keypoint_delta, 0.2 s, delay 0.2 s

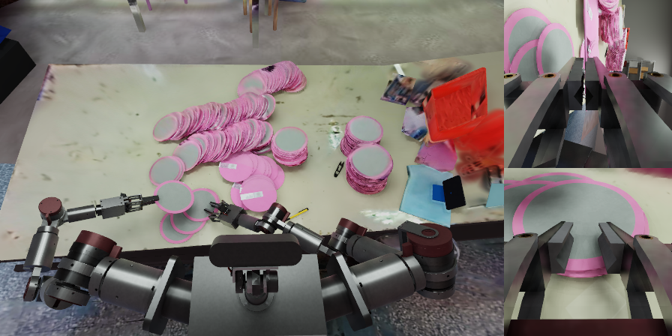R -206 1236 551, -69 54 48, 57 1 82, 25. L -417 1124 539, 86 34 37, 32 -94 13, 2. Camera 1267, -1 85 52, 100 2 0

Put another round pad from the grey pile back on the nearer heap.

R504500495498501497503501504 L500500500499504499502496501
